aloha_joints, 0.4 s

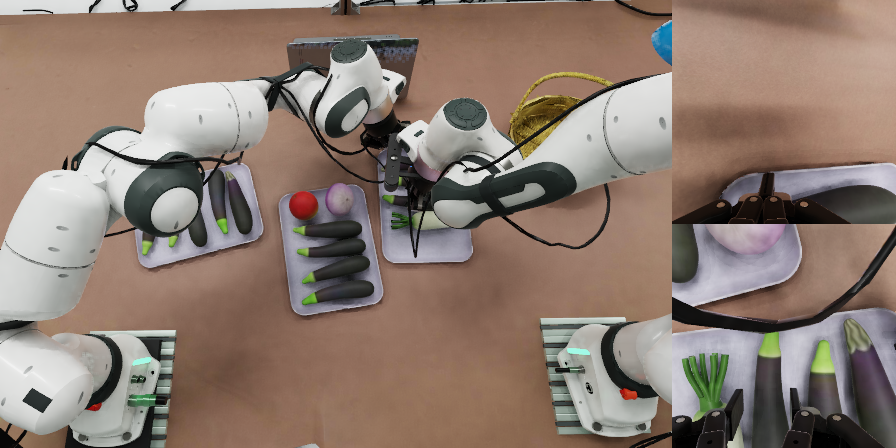R joints 28 20 16 -134 -5 158 -35, 372 -137 53, 1 11 -99, 99 -13 -1, 43. L joints -31 62 -23 -68 4 137 -49, 512 -106 28, -6 -33 -94, 9 -94 33, 0. Camera -28 45 1025, 32 0 -95, -2 -100 0
[-0.543, 1.088, -0.407, -1.179, 0.063, 2.392, -0.860, 0.00, 0.486, 0.347, 0.284, -2.344, -0.084, 2.754, -0.607, 0.48]

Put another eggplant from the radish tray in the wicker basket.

[-0.541, 1.094, -0.407, -1.184, 0.063, 2.394, -0.855, 0.00, 0.525, 0.435, 0.243, -2.313, -0.131, 2.809, -0.577, 0.49]
